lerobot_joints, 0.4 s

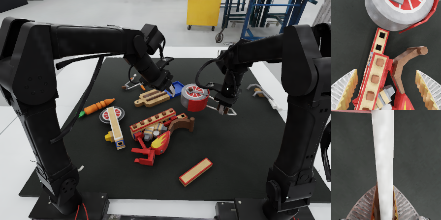R joints 14 108 80 -57 0 -41, 355 -205 95, 8 1 -100, 80 -60 5, 13. L joints -32 100 85 -47 14 2, 344 24 191, 25 -44 -86, -64 -74 19, 60. Camera -195 -3 566, 75 4 -66, 4 -100 -1
{"right_j1.pos": 14.1, "right_j2.pos": 107.9, "right_j3.pos": 80.0, "right_j4.pos": -57.2, "right_j5.pos": 0.1, "right_j6.pos": -40.9, "right_grip.pos": 14, "left_j1.pos": -32.4, "left_j2.pos": 99.7, "left_j3.pos": 85.0, "left_j4.pos": -46.5, "left_j5.pos": 13.8, "left_j6.pos": 2.5, "left_grip.pos": 67}

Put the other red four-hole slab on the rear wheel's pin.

{"right_j1.pos": 13.7, "right_j2.pos": 108.3, "right_j3.pos": 80.0, "right_j4.pos": -59.0, "right_j5.pos": 1.5, "right_j6.pos": -40.7, "right_grip.pos": 0, "left_j1.pos": -32.3, "left_j2.pos": 99.2, "left_j3.pos": 84.3, "left_j4.pos": -45.9, "left_j5.pos": 12.9, "left_j6.pos": 2.1, "left_grip.pos": 67}
